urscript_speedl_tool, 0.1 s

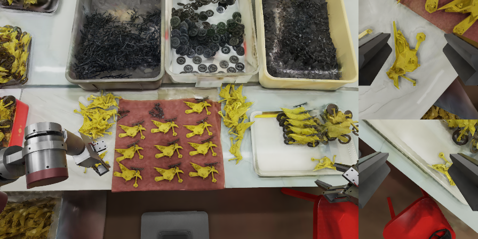R 435 664 43, -1 95 30, 74 -20 64, 60. L -263 766 106, 0 100 -1, 52 -1 -85, 55. Camera 820, 0 95 31, 100 0 0

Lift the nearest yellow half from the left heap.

speedl(in_tool([0.000, 0.000, 0.000, 0.00, 0.00, 0.00]), a=5) # right
rq_move(70) # right
speedl(in_tool([0.005, 0.007, -0.004, 0.00, 0.00, 0.00]), a=5) # left
rq_move(85) # left
